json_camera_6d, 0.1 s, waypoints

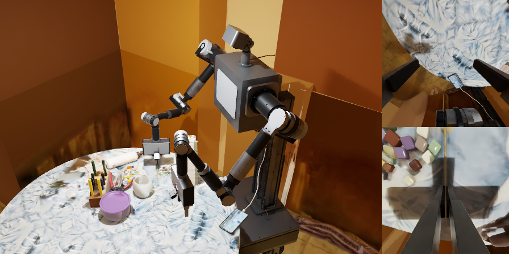R -195 211 2125, -1 82 57, -100 4 -7, 1. L -32 320 1473, 1 84 55, -33 -52 79, 82. Camera 1386, 0 -83 -56
{"right": {"position": [-0.195, 0.211, 2.125], "rotation": [0.080, 0.564, -0.822, -0.997, 0.038, -0.071], "gripper": 0.001}, "left": {"position": [-0.032, 0.320, 1.473], "rotation": [-0.943, 0.187, -0.276, -0.333, -0.516, 0.789], "gripper": 0.082}}

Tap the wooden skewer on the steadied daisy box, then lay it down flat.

{"right": {"position": [-0.195, 0.211, 2.126], "rotation": [0.082, 0.567, -0.820, -0.997, 0.039, -0.072], "gripper": 0.000}, "left": {"position": [-0.032, 0.320, 1.473], "rotation": [-0.943, 0.188, -0.276, -0.334, -0.516, 0.789], "gripper": 0.082}}
